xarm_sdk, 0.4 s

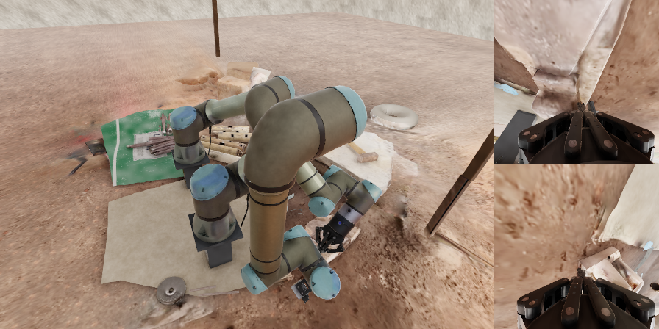R 300 -442 -151, 33 47 -82, -24 88 41, 0. L 341 -399 -110, -65 -14 -75, 32 -94 -11, 0. Camera -105 -828 732, 29 74 -60, 93 -36 0
right.set_servo_cartesian([300.4, -442.1, -151.1, 153.6, 23.6, -176.0])
right.set_gripper_position(0)
left.set_servo_cartesian([341.1, -399.3, -110.5, -171.5, 40.8, 24.6])
left.set_gripper_position(0)

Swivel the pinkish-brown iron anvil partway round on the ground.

right.set_servo_cartesian([298.0, -435.1, -149.9, 152.7, 23.5, -176.8])
left.set_servo_cartesian([338.7, -394.0, -110.9, -171.5, 40.9, 24.0])
left.set_gripper_position(2)
